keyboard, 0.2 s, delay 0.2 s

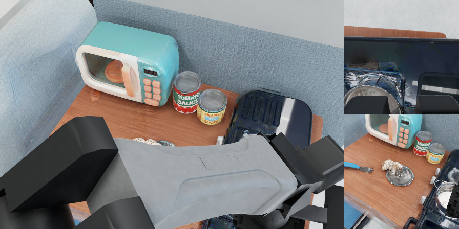R 118 575 196, 18 98 8, -27 12 -96, 7. Camera 649, 0 81 59, 100 0 0

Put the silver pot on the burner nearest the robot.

> x7
